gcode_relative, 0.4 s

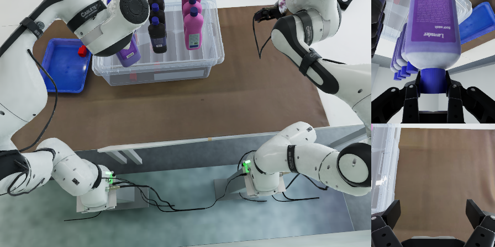R 479 -405 377, 50 4 -87, 3 -100 -2, 88. L 443 179 461, 60 37 -71, -56 83 -4, 38. Camera -195 -29 1110, 35 -2 -94, -9 -100 -1

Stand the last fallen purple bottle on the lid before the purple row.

T2 G91 G1 X28.6 Y5.2 Z4.0 A1.9 B-1.2 C-14.4 S0.2
